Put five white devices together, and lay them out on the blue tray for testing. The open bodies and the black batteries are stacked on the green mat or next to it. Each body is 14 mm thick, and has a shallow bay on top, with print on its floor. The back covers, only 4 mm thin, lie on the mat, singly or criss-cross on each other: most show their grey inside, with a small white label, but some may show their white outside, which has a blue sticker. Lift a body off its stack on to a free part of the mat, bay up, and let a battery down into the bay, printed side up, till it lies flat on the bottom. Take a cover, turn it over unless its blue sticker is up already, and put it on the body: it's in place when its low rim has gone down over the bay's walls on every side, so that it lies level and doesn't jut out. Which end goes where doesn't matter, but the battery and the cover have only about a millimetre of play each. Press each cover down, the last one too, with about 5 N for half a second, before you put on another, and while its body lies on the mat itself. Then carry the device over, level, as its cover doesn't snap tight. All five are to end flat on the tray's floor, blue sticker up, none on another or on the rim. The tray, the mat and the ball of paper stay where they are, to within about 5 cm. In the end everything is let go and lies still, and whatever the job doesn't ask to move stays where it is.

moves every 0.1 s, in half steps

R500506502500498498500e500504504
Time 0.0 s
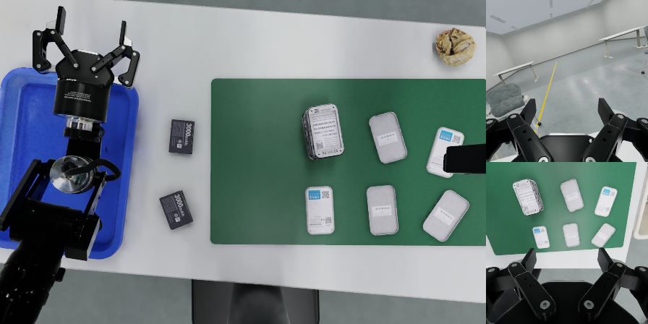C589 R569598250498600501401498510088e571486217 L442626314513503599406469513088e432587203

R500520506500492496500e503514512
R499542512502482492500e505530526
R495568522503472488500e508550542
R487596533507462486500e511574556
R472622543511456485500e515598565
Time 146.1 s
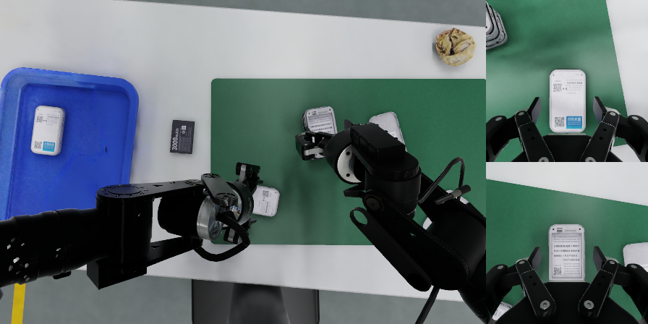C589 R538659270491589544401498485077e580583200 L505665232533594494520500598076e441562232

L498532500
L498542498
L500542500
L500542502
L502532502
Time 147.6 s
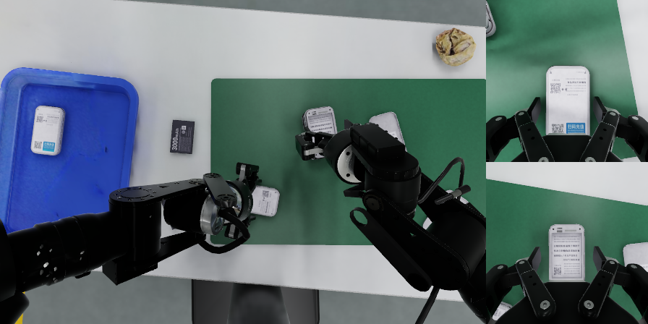C589 R538659270491589544401498485077e580583200 L505673232533594494519499598072e443568228

L500500500500500500474
L500500500500500500482
L500500500500500500491
L498500500500500500491
L498500502500500500491
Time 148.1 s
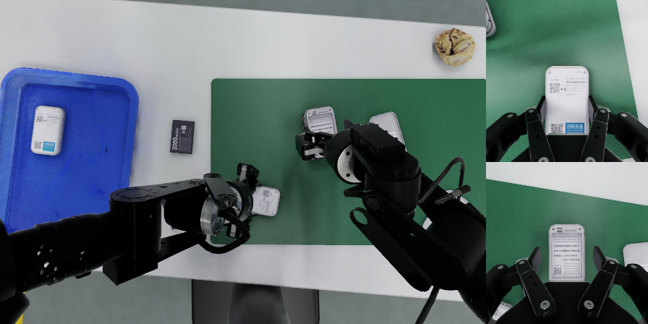C589 R538659270491589544401498485077e580583200 L505673232533594494519500598060e443568228

L498496502
L498494502
L498486502
L498480502
L470464503500490500490
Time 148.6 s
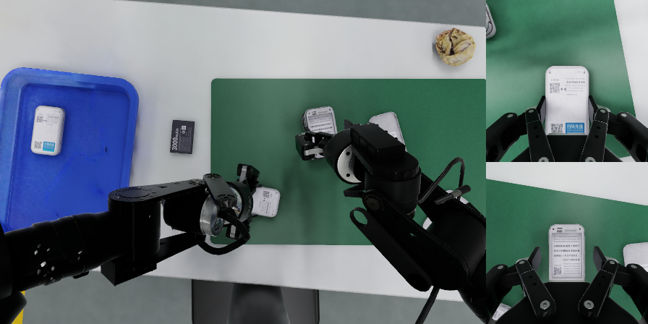C589 R538659270491589544401498485077e580583200 L505672232533594494520500598060e442567229

L444450505500478500490
L418448506500466500490
L398452507502460500490
L406462506502462500490
L398470507502460500490
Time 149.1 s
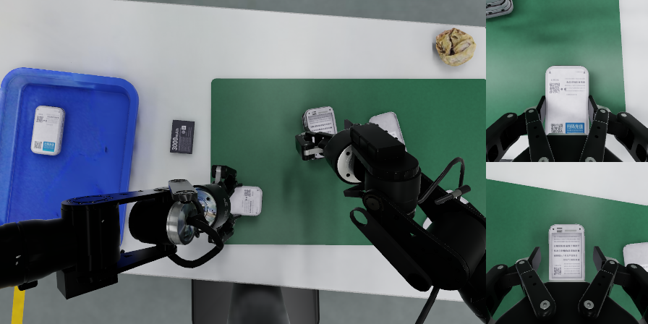C589 R538659270491589544401498485077e580583200 L495666233533594498506500600060e430563228

L392476503500456500490
L402480504500460500490
L394484503500458500490
L388486503500456500490
L400488503500460500490e424472465
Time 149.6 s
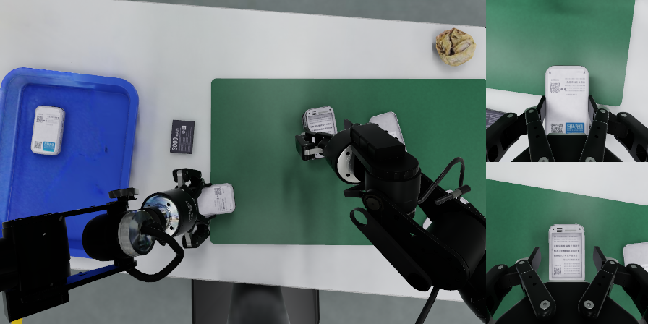C589 R538659270491589544401498485077e580583200 L481664233533594505486500599060e417561224

L396490503500458498490e424470461
L390490503500456498490
L398494501500460500490
L392494501500458500490
L386496501500454500490
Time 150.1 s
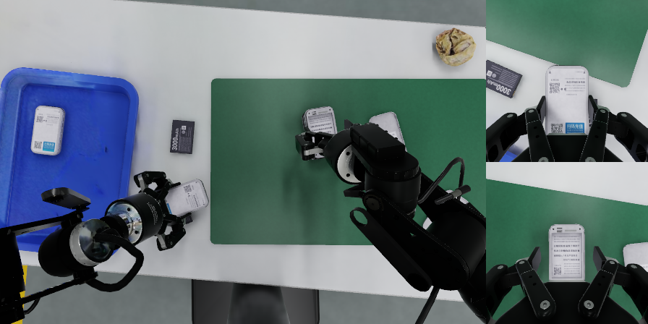C589 R538659270491589544401498485077e580583200 L469662233532594511469500595060e408557219

L398496501500460500490
L392498501500456500490
L388496503500456500490
L400498503500460500490
L392498503500458500490
